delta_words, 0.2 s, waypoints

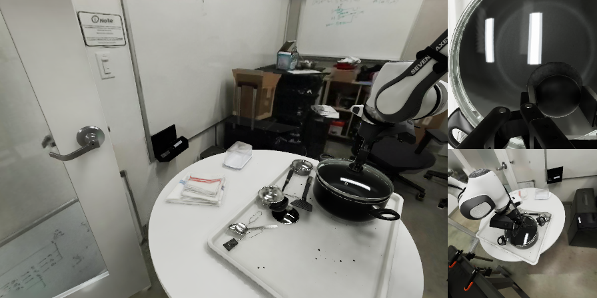R 473 409 642, -3 100 4, -58 2 -82, 45. Camera 593, 0 48 88, 100 -1 0

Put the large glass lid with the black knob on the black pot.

R right 2 down 2 near 2 tipaway 0 close 40
